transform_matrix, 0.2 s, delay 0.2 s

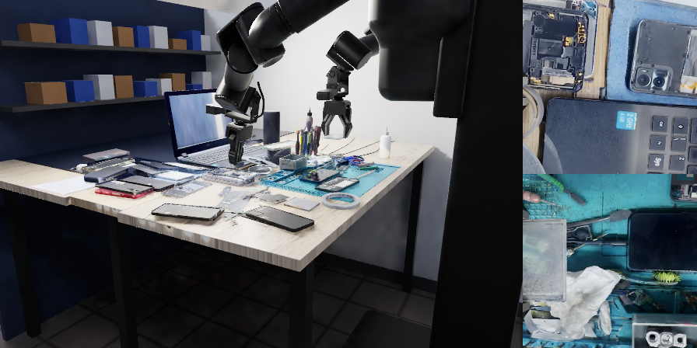R 269 -247 121, -1 0 -100, 100 -1 -1, 63. L 505 41 59, 21 -2 -98, 7 -100 3, 11. Camera -266 1089 352, 52 -82 -26, -84 -54 0
right matrix: 0.008 1.000 -0.006 0.269 1.000 -0.008 0.001 -0.247 0.001 -0.006 -1.000 0.121; gripper: 0.063
left matrix: 0.975 0.075 0.208 0.505 0.080 -0.997 -0.018 0.041 0.206 0.034 -0.978 0.059; gripper: 0.011

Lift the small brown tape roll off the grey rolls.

right matrix: 0.007 1.000 -0.006 0.269 1.000 -0.007 0.002 -0.247 0.002 -0.006 -1.000 0.121; gripper: 0.059
left matrix: 0.976 0.077 0.205 0.503 0.082 -0.997 -0.016 0.032 0.203 0.033 -0.979 0.057; gripper: 0.000
